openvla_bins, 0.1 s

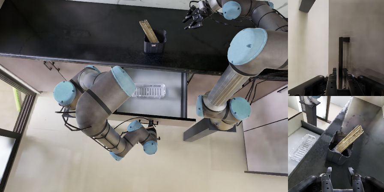R 257 -440 1068, -64 29 71, -27 -95 14, 41. L 46 198 1205, 4 -24 97, 9 -97 -24, 17. Camera 1054, 2 -36 -93

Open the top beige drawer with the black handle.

125 127 130 126 127 131 102 128 129 124 128 128 128 76
